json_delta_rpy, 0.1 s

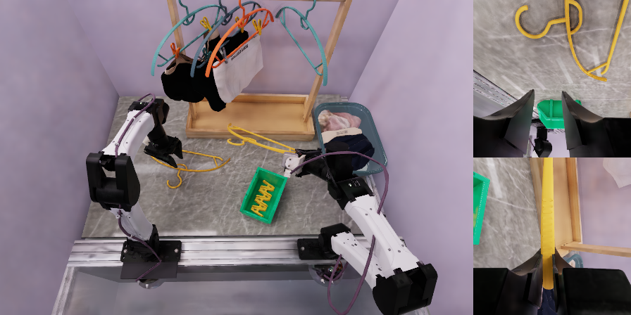R 276 -196 218, 69 59 -43, 61 -15 78, 10. L 294 229 143, -3 -5 -100, 91 -40 0, 35. Camera -192 22 954, 52 -2 -85, -2 -100 1

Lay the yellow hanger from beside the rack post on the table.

{"right": {"position": {"x": -7.0, "y": 15.4, "z": -0.9}, "rotation": {"roll": -4.2, "pitch": -5.4, "yaw": 6.3}, "grip": 0.00}, "left": {"position": {"x": -2.2, "y": -25.2, "z": 9.5}, "rotation": {"roll": -2.9, "pitch": 1.0, "yaw": -2.0}, "grip": 0.42}}
